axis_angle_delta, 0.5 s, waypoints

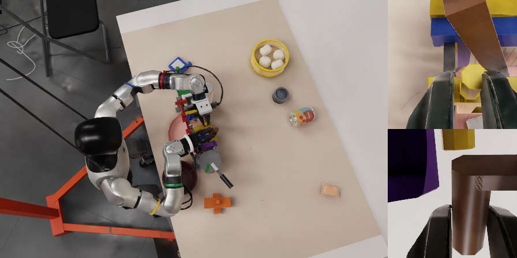R 380 1 215, 96 23 -17, -23 97 6, 17. L 367 54 173, 6 -75 -66, -100 -6 -2, 12. Camera 224 -340 1413, 7 29 -95, 97 -24 0

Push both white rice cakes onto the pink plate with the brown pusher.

right position: 0.0 0.0 2.5; rotation: -0.51 0.83 0.21 0.7; gripper: 0.0
left position: -0.1 2.1 0.0; rotation: -0.27 0.96 -0.06 0.6; gripper: 0.0
